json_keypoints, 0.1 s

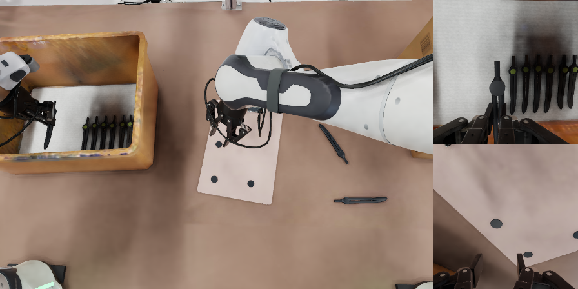R 423 23 80, -38 31 -87, -64 -77 1, 48. L 438 496 145, 0 -8 -100, 6 -99 8, 13. Camera 134 -24 853, 33 7 -94, 4 -100 -6
{"right": {"points": [468.6, -13.5, 184.6, 444.3, 49.6, 79.8, 401.0, -2.9, 80.3]}, "left": {"points": [438.2, 504.9, 264.3, 439.2, 479.4, 145.9, 437.1, 511.8, 143.4]}}

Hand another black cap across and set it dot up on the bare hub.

{"right": {"points": [474.3, -6.3, 139.6, 448.9, 57.9, 35.7, 405.7, 5.1, 36.0]}, "left": {"points": [445.5, 492.8, 185.7, 446.0, 482.0, 65.8, 444.8, 502.2, 65.6]}}
